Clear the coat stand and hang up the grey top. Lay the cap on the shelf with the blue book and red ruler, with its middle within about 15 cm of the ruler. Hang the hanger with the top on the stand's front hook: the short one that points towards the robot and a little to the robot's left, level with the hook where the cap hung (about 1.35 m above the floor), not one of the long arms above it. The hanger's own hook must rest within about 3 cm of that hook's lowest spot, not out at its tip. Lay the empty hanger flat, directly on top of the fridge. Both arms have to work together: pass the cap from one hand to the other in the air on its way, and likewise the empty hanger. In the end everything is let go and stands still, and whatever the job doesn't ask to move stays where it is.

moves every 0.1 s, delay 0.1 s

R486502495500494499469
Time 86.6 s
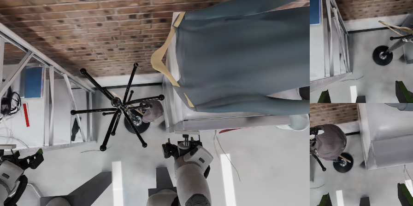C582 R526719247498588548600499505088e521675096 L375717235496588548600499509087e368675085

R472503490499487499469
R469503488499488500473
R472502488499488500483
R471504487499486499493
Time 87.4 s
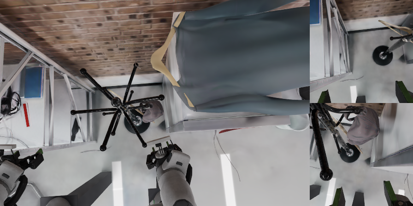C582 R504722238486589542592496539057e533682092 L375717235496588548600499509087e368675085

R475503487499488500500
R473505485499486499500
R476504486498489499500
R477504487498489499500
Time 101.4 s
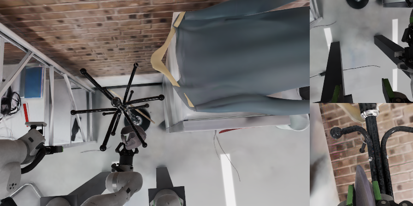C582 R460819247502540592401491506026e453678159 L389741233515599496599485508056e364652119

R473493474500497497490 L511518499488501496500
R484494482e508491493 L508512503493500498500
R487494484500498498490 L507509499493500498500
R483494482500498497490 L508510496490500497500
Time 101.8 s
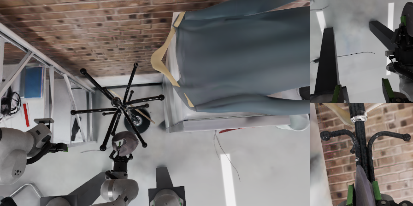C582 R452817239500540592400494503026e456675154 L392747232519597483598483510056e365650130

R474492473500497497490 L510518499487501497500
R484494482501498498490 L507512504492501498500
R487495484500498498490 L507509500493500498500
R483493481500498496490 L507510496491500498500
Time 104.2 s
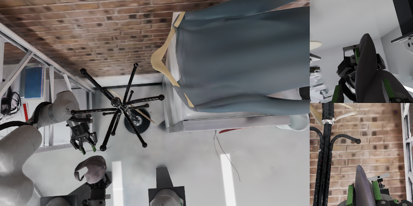C582 R423805206493542590401509488026e468665145 L412792225529538412596488527056e373678208

L505506499495499500500
L505508498495500500500
L504507498496500500500
L503505500497500500500
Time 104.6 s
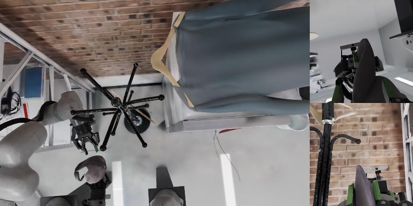C582 R423805206493542590401509488026e468665145 L414796225530531410596490528056e373684212

L503505499497500500500
L503506498496500500500
L503506499496500500500
L502503500
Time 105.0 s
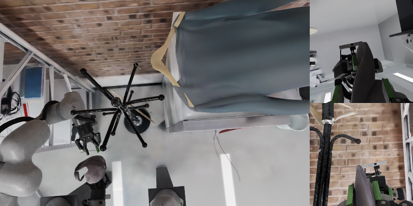C582 R423805206493542590401509488026e468665145 L415798224529526408596492528056e374688215

L501499501
L501498501
hold
hold
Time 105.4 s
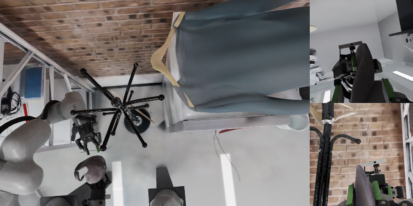C582 R423805206493542590401509488026e468665145 L415798224529525408596492528056e374689216

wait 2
L504505489496499499500
L508509480493498498500
L509512477493498498500
L506507484
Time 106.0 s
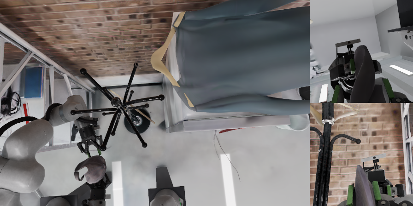C582 R423805206493542590401509488026e468665145 L418801218531518407595493530056e374691217

L504501489
L503501490
L503503490
L503503492
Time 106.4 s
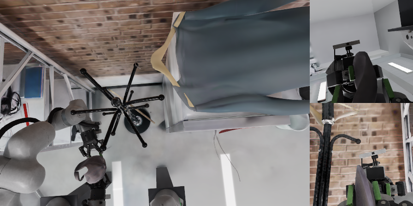C582 R423805206493542590401509488026e468665145 L419802213532517407595493531056e375691216

L502501493
L502500493
L502501493
L502502494
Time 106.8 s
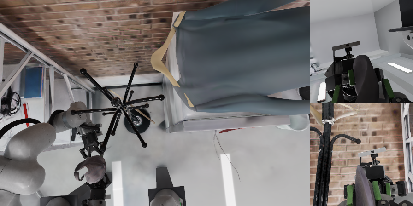C582 R423805206493542590401509488026e468665145 L420803211532517407595493531056e375690216

L501501497500500499460
L500500499500500499460
L500500500500500500460
L500500500500500500460
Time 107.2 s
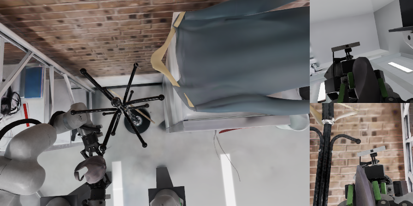C582 R423805206493542590401509488026e468665145 L421803209532517407595492531038e375690216

L500500500500500500466
L500500500500500500474
L500500500500500500475
L500500500500500500475
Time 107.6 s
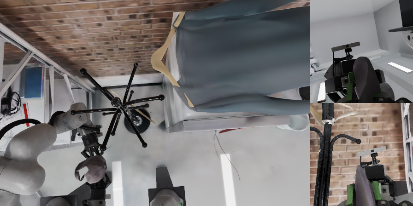C582 R423805207493542590401509488026e468665145 L421803209532517407595492531024e375690216

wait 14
R499499500500500500532
R499499500500500500532
R500500500500500500531
R502500501500501500522
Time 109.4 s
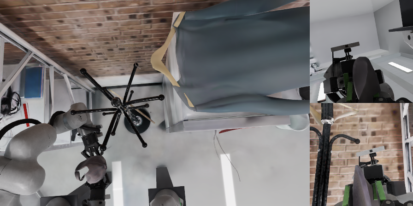C582 R422805206492542590401509487040e468665145 L421803209532517407595492531024e375690216

R503500501500501500512
R502500501
hold
hold
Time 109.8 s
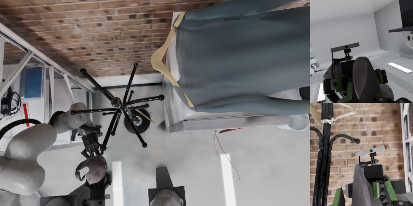C582 R422805207493542590401509488057e469664145 L421803209532517407595492531024e375690216

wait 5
R502494486
R503487473
R503481464
R503488477
R509485487499504503500
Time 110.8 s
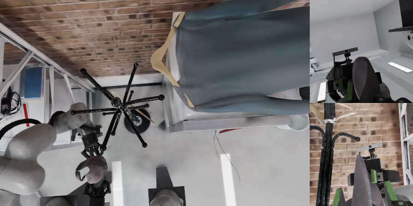C582 R423799196493542590401509488057e475661144 L421803209532517407595492531024e375690216

R515479489498507507500
R518470483498508508500
R513481489499504504500
R512484492499505504500
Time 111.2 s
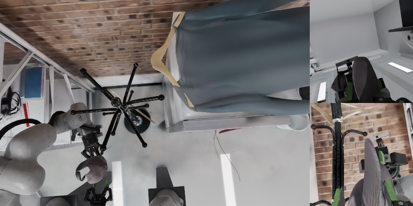C582 R429791191497544590400500497057e485655147 L421803209532517407595492531024e375690216

R516480493499508507500
R520469488498509508500
R513481492499505505500
R512483498499506505500
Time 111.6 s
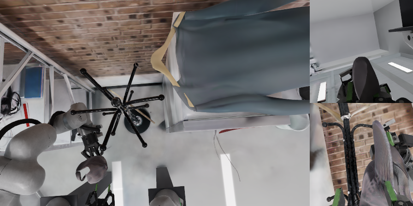C582 R435782188502546589401490507057e497651151 L421803209532517407595492531024e375690216

R514478501498510507500
R515472500497509507500
R515471504497509508500
R515474508498511508500
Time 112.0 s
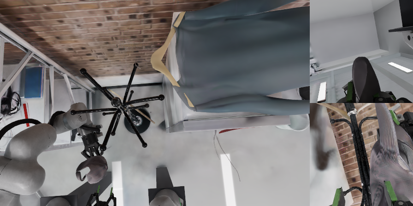C582 R440772188508550586404480520057e510648157 L421803209532517407595492531024e375690216

R511475508498510507500
R511474510498509507500
R513474513498510507500e537504509
R511475513498509507500e535505507
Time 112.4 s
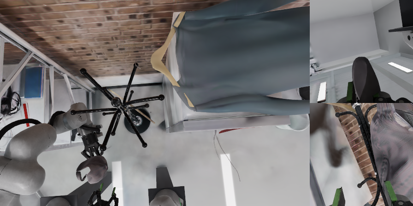C582 R446761192515554583411470536057e524649164 L421803209532517407595492531024e375690216

R511474513498509507500
R513475513498510508500
R512475514498509507500
R511476515498509507500 L507493488500495499490
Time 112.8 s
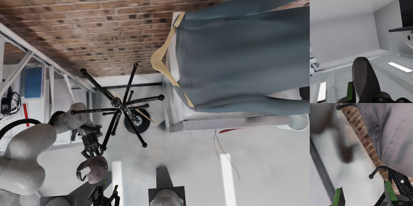C582 R451750198521558579422462549057e539652167 L421803209532517407595492531024e375689215

R512477515498509507500 L514487477499489498490
R512475516497510508500 L516483469500487498490
R514474517497509508500 L512485473500487497490
R514475518497509508500 L510486477499487497490
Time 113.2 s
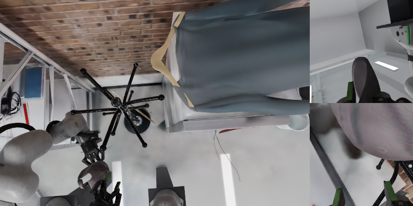C582 R456740204524564573435455561057e551657169 L426798201545514412589490544024e373682211

R513476517498509508500 L508489478499487497490
R513476518498509508500 L506489479499487498490
R514476519498509508500 L506489480499487498490
R514476520497509508500e520512489 L504489481499488497490
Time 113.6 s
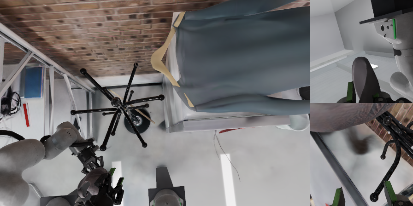C582 R462730212526569567450450571057e562663168 L429793192562510422578488561024e370675205

R515476520498508508500e518512488 L502490482499488497490
R515477520498509508500 L502490484499488498490
R515477520498508509500 L501491484500487498490
R514477522497508509500 L499491486500487499490
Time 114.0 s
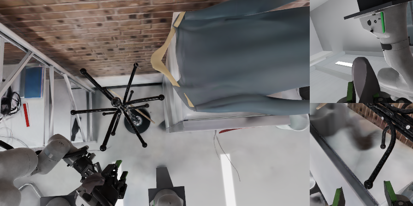C582 R469720220525575561467447578057e570668164 L430788185575505435565486574024e366669200

R514478524498508508500 L496492487500487499490
R514478524498508508500 L494492488500488499490
R508486515499505505500 L496496493500493499490
R508487516499504505500 L493497497500493500490
